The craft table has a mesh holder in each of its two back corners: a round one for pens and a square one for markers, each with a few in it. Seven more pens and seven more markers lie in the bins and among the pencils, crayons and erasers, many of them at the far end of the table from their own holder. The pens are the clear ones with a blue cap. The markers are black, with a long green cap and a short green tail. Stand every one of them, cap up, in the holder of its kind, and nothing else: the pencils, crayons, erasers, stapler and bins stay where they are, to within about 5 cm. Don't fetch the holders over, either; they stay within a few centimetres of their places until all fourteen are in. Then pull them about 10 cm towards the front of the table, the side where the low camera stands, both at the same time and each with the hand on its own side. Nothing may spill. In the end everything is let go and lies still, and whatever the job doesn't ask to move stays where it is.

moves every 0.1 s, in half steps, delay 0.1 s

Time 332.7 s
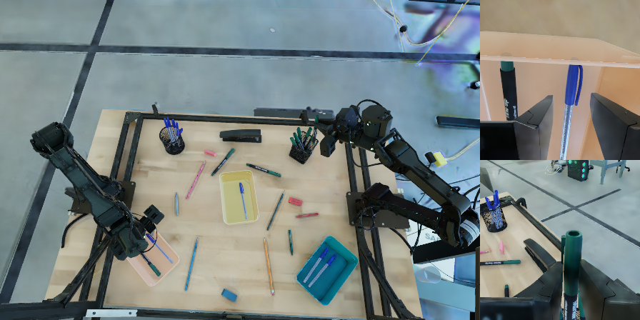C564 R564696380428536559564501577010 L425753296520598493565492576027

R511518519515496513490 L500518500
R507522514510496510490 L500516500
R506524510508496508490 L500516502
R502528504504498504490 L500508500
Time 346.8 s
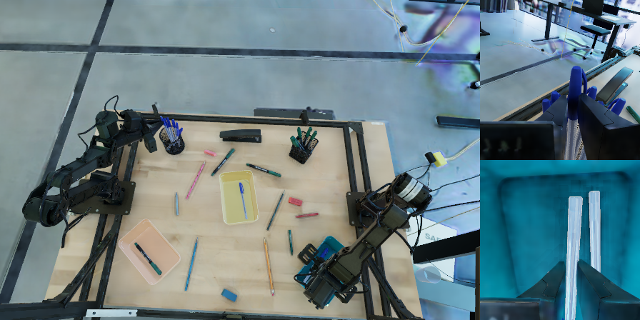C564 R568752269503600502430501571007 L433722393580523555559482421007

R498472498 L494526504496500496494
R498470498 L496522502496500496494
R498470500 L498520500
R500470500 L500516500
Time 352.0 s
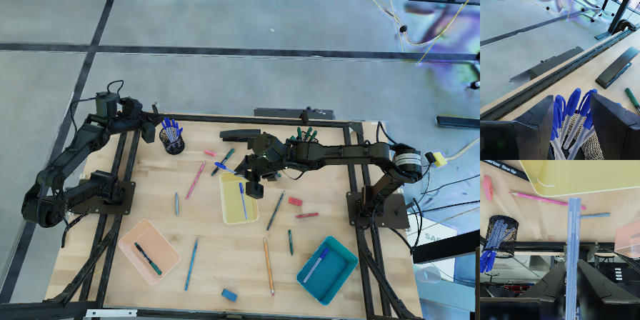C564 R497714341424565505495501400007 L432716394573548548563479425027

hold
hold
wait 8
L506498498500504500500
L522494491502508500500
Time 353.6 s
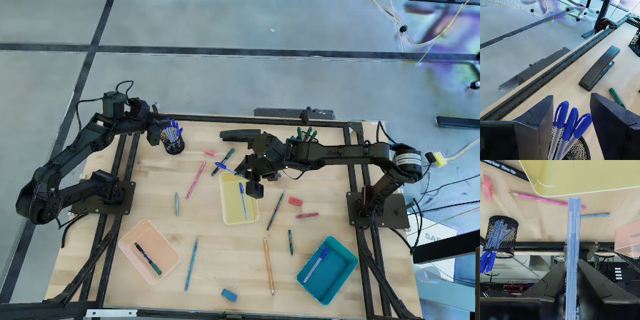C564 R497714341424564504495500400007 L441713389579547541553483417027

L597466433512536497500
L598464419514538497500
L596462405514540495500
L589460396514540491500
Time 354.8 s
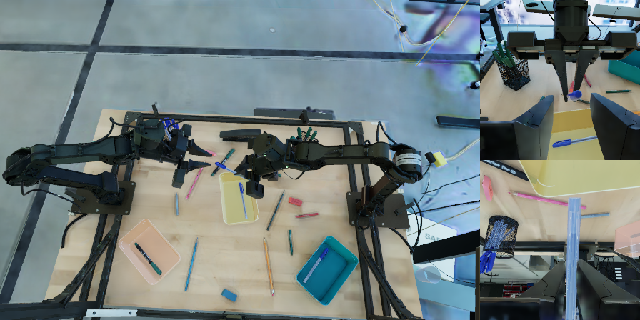C564 R497714341424564504495500400007 L479696342594532492492499400027

hold
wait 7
L508506498
L516514497
L520516495
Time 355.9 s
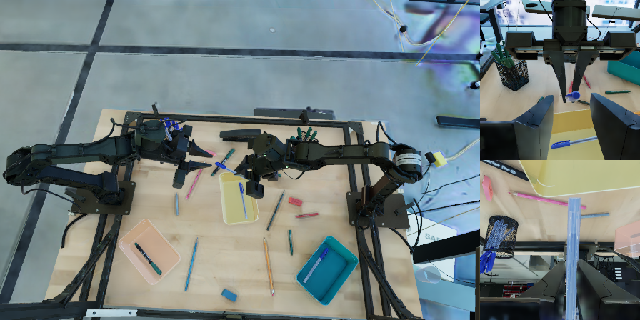C564 R497714341424564504495500400007 L481697341594532493492499400027

L522516493
L522512495
L522512497
L524510497
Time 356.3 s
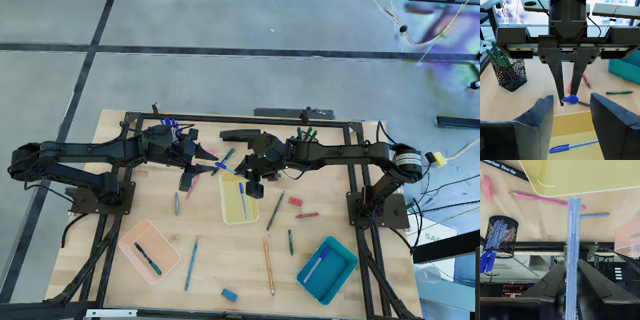C564 R497714341424564504495500400007 L484700340594533493492500400027

L524508497
L516504499
L510504500502500500495
L510502500500500500495
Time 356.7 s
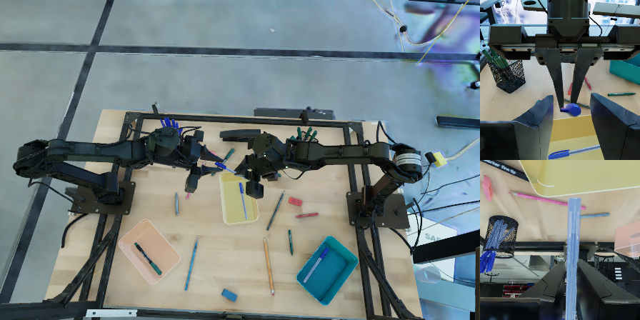C564 R497714341424564504495500400007 L488701340594533493492500400027

L508502500500500500475
L504498500500500500478
L502500500500500500490
L502500500500500500494
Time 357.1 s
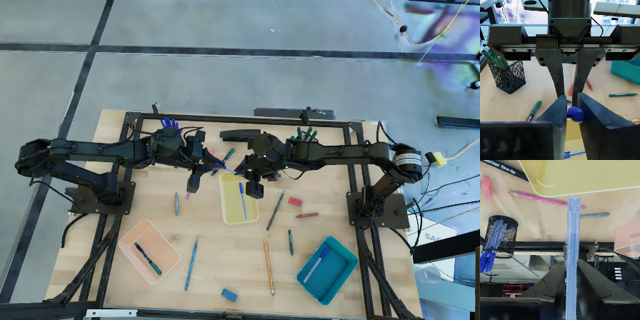C564 R497714341424564504495500400007 L489701340594533493493500400008

R500500500500502500522 L500500500500500500494
R500498500500502500522 L500500500500500500494
R500498500500500500517
hold
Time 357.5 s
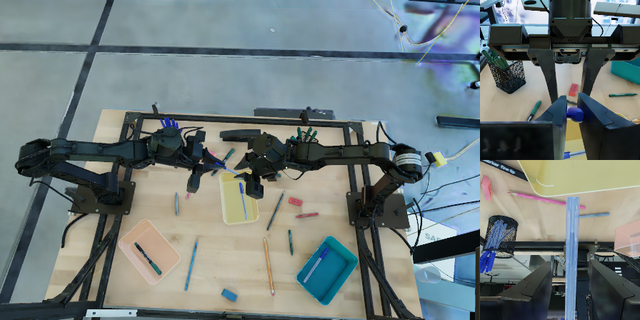C564 R497714340424564504495500400026 L489701340594533493493500400008

hold
hold
R504490500 L496490500
R510482500 L490480500
R512474499 L486472501
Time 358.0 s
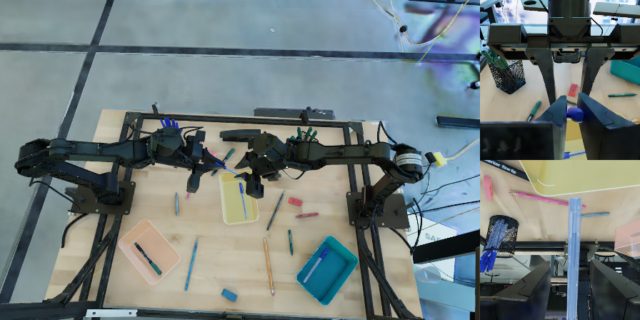C564 R497713341424564504495500400028 L489700340594533493493500400008

R512474499 L486472501
R512472501 L488472501
R512472499 L488472501
R508484500 L492484500
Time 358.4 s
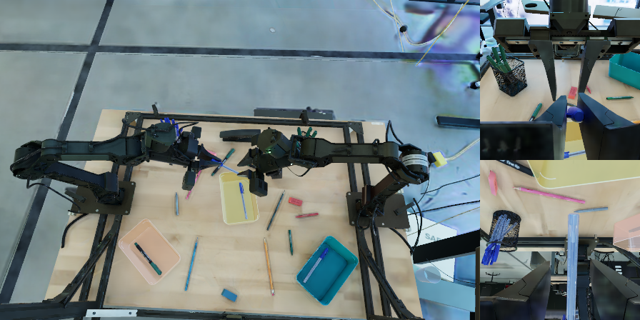C564 R499707341424564504494500400028 L486695340594533493493499400008

R502494500 L496494500
hold
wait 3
L498500504
L497500516500494504494
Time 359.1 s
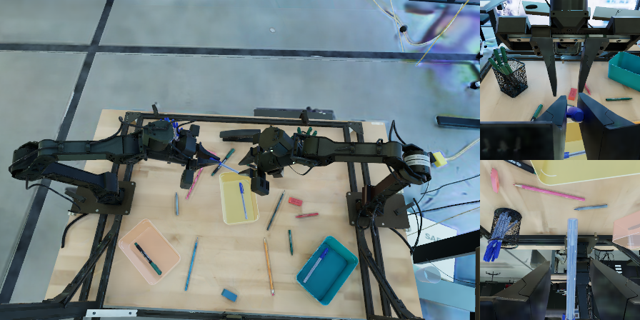C564 R500706341423564505494500400028 L485694340594533493493499400008

L490502537498486510494
L483502555497480516494
L471504569495474520494
L462502578495470522494
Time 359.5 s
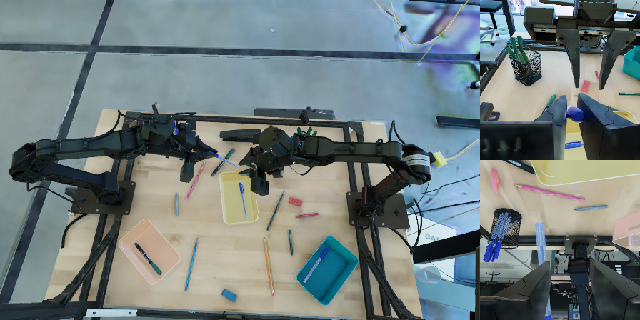C564 R500706341424564505494500400028 L482694350591542503505498400008

L448502583493466524494
L434500585491462526494
L422500580489460529494
L411498574489460529494
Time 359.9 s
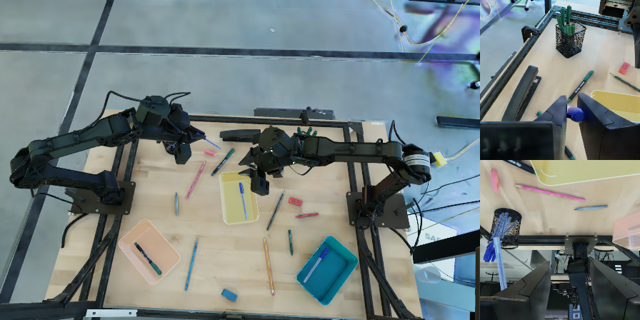C564 R500706341424564505494500400028 L472694365580556520527496404008

L403496565487460529494
L396496553487460527494
L396494539487462525494
L399494527487464525494
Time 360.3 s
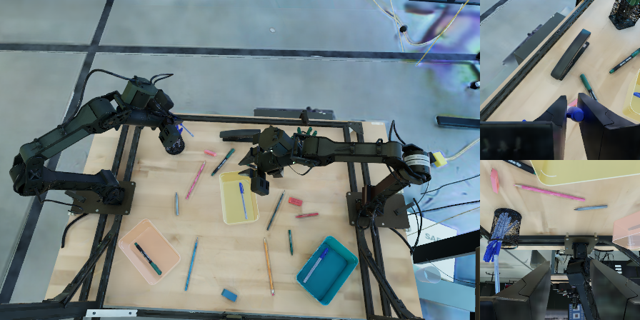C564 R500706341424564504494500400028 L452693377560572534553496415008

L407492517487468523494
L416492508489472519494
L432494501491478514494
L450494498492484510494
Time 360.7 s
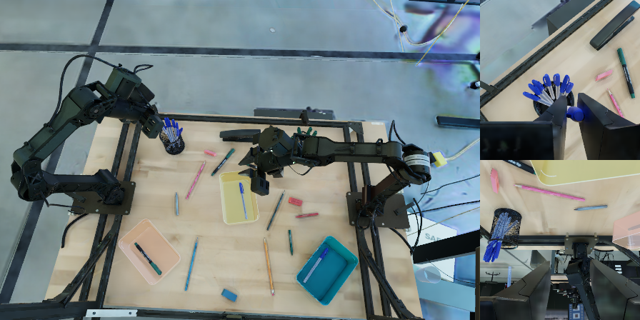C564 R500706341424564504494500400028 L435692380541583538570499429008

L470494497496490506494
L488498499
hold
hold
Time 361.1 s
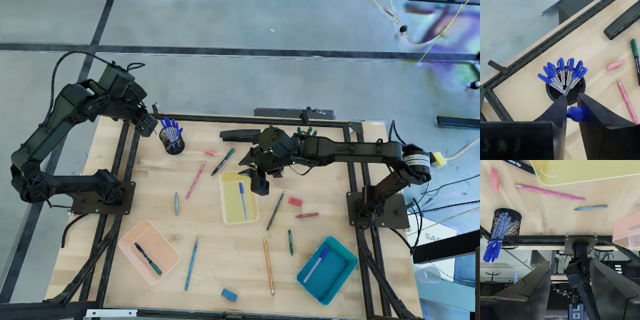C564 R500706341424564504494500400028 L429691379535585538574500433008

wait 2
R502506490500498498500
R504518462500492490500
R510536421499484482500
R520554383501474474500
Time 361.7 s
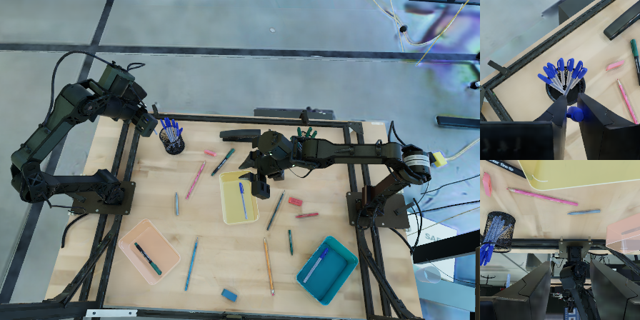C564 R501708335426567501499500400028 L429691380535585538574500433008

R537566358502468466500
R558572343506462460500
R580574336512458457500
R602570341516456457500
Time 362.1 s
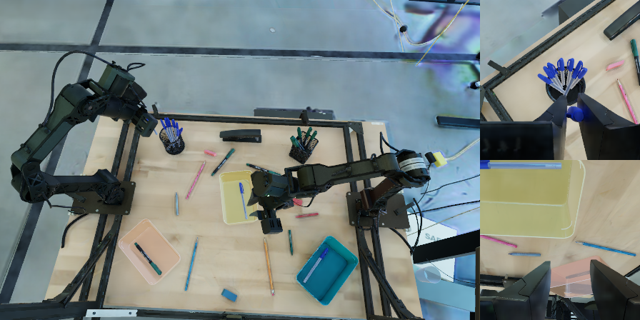C564 R513723302450585487526501404028 L429691380535585539574500433008

R623566356522454457500
R634560377526452459500
R637550399528452463500
R633538426531456468500
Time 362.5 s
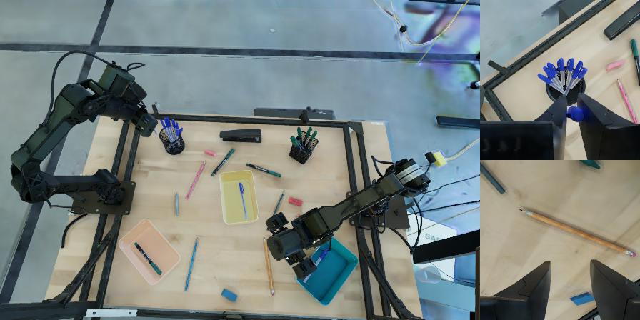C564 R540735276480598491557504418028 L429691380535585539574500433008

R618526448529462477500
R598518465525468483500
R573512480519476487500
R544506490512486491500
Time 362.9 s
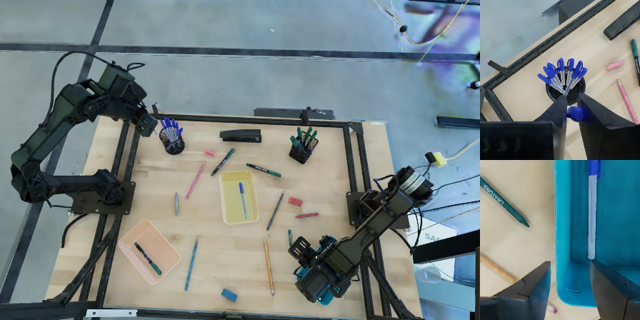C564 R559738269494600504574507433028 L429691380535585539574500433008

R516504497506494496500
hold
hold
hold
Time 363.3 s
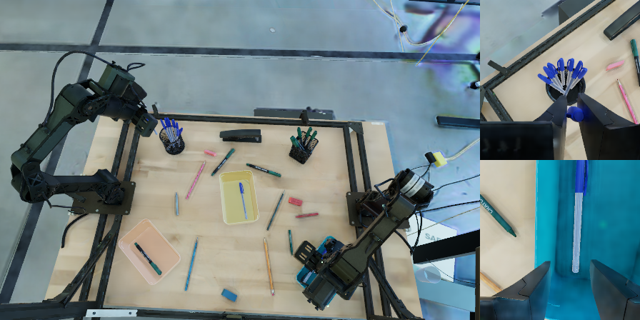C564 R562739269496600508577508437028 L429691380535585539574500433008

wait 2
R500510498498500500493 L508500508
R500522496498498500493 L517500515
R502530494498498498500 L521502519
R500530494 L521502519
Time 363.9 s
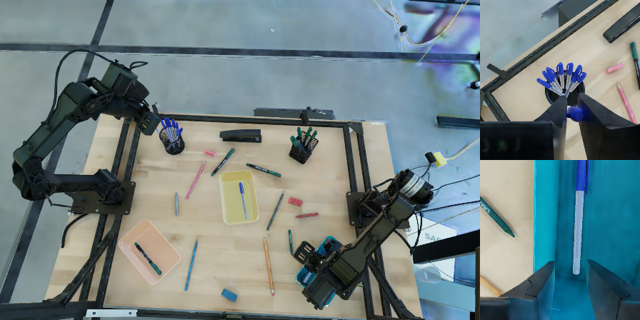C564 R562742268496600507577507437021 L432691382535585539574500433008

R500530496 L523506519
R500530496500498498500 L523506519
R500530496 L519514519
R502530498498500498500 L517516517
